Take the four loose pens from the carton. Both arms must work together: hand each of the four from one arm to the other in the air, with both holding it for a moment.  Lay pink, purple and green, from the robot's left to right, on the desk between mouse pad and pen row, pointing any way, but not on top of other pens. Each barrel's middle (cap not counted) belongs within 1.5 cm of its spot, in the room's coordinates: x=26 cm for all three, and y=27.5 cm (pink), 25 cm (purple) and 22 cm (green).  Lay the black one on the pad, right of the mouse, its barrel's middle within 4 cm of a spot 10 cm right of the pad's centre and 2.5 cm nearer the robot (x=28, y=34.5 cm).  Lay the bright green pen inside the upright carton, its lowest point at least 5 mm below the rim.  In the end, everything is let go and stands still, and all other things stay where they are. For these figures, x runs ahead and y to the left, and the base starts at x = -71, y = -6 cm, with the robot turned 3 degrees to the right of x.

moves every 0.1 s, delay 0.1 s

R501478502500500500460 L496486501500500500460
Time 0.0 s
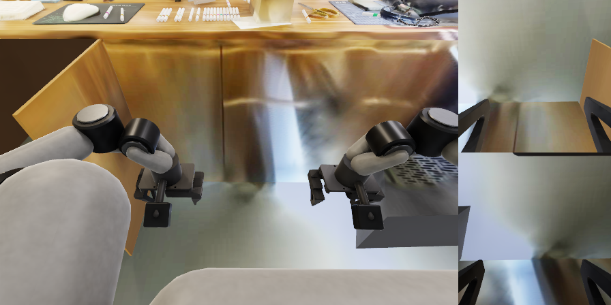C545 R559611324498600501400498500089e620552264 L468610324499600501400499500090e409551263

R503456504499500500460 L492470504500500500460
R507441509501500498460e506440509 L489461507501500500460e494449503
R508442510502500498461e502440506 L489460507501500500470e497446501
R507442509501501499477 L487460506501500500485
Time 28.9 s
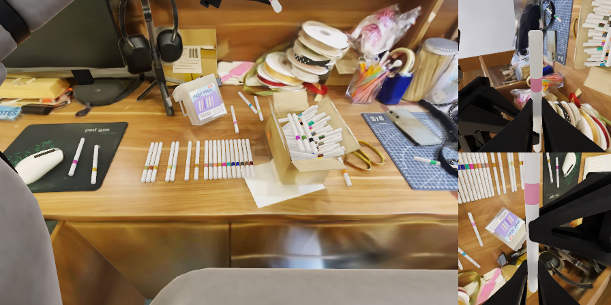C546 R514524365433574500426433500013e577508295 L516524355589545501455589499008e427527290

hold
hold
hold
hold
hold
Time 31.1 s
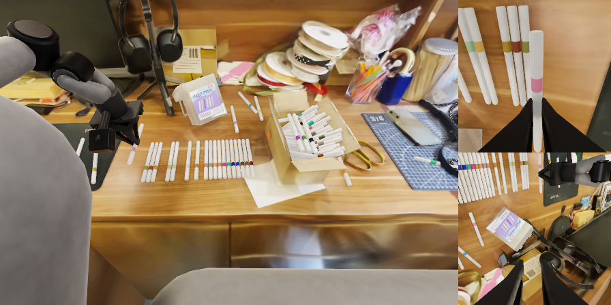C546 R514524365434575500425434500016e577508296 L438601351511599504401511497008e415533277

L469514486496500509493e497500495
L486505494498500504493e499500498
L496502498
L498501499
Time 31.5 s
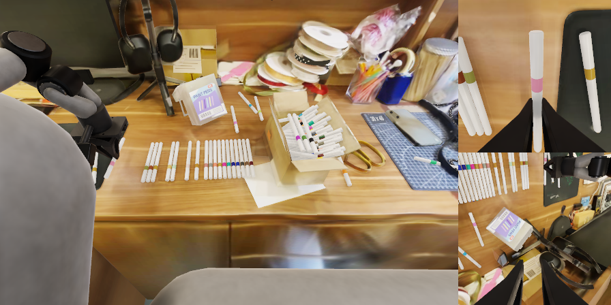C546 R514524365434575500425434500016e577508296 L428605346501600500400501497008e414534275

L498501499
L498500499
L498500499
hold
hold
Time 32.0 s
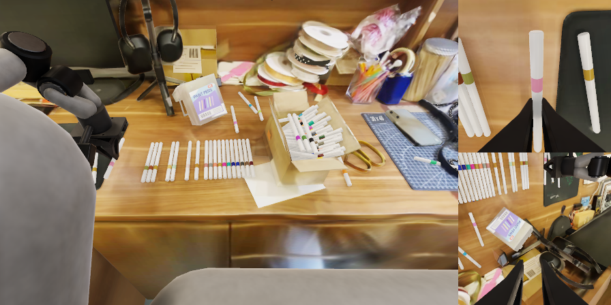C546 R514524365434575500425434500016e577508296 L428606346500600500400500497008e414534275

hold
R501504501500500499500e500501501
R504518502499500495500e501503502
R508537502499500489500e502505502
R512556502499501483500e504508502
R517568501498500481500e506511503
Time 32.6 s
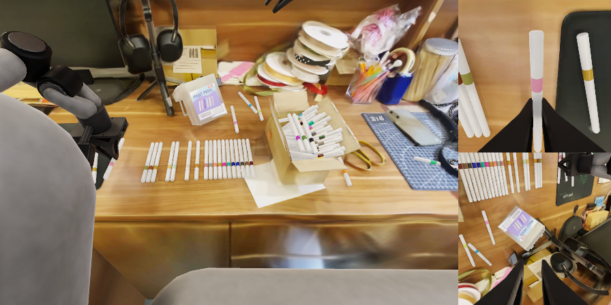C546 R516533366443582501418443501016e577509296 L427606346500600500400500497008e414534275

R524571500498500479500e506512503
R530573498499499478500e507512502
R530570495500498478500e507512501
R532563495501497480500e507511501
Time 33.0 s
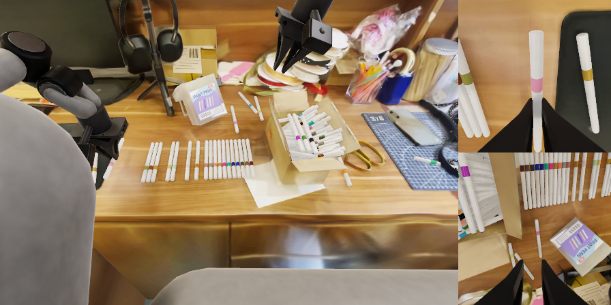C546 R526562366471596499404471501016e578513297 L427606346500600500400500497008e414534275

R532554495501496482500e506510501
R529545495501497485500e505509501
R521534495501497489500e505507500
R512519497500498494500e503505500
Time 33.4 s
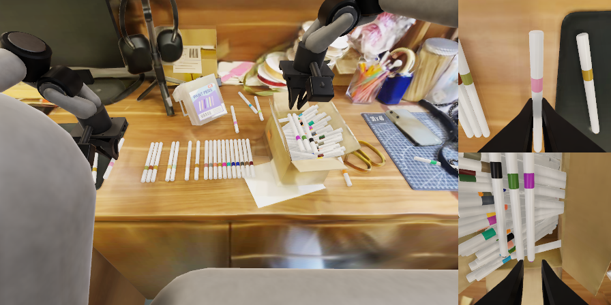C546 R538583364497600500400497496016e580517297 L427606346500600500400500497008e414534275

R505507499e502502500
R502502499
R502502499
R502501500
R502501500
R502502499
R501502499
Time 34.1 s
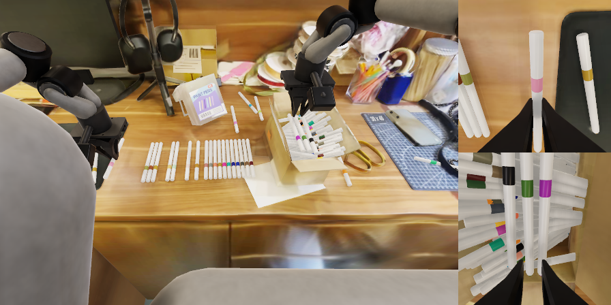C546 R540586363500600500400500495016e581518297 L427606346500600500400500497008e414534275

hold
hold
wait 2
R497501500500500501500 L499502500
R494502500500500502500 L499504500
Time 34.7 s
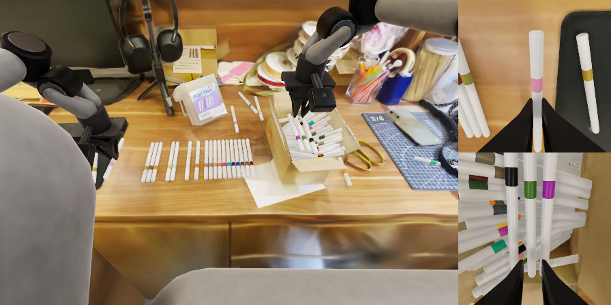C546 R540587363501600500400501495016e581518297 L427606346500600499400500497008e414534275

R493503500500500503500 L499505500
R493502500 L500503501
R494502500500501502500 L501502502
R495502500500501502500 L501503501
